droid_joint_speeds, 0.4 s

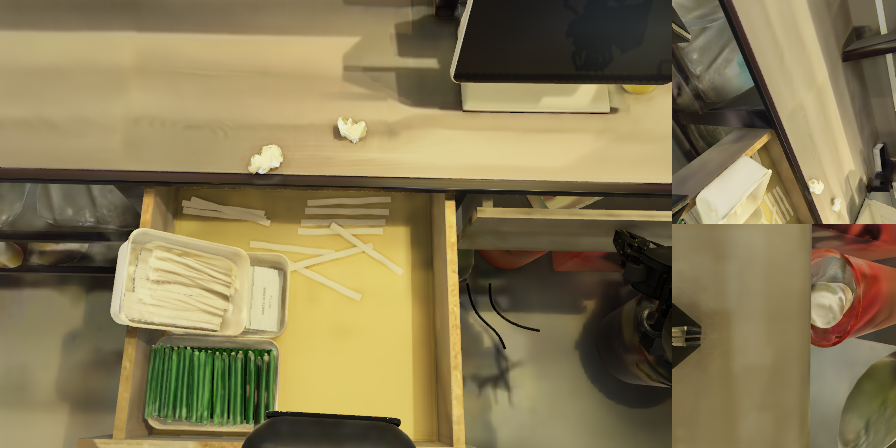R joints 22 -56 -29 -104 123 -53 -18, 446 -510 -74, 73 21 -65, -16 98 13, 0. L joints 51 55 97 -123 33 66 -83, 265 532 198, 70 -40 -59, -50 -86 -2, 105. Camera 143 -10 904, 31 1 -95, 2 -100 0

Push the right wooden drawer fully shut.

[-0.43, -0.10, 0.43, 0.25, -0.04, 0.06, 0.09, 1.00, 0.00, 0.00, 0.00, 0.00, 0.00, 0.00, 0.00, 0.00]
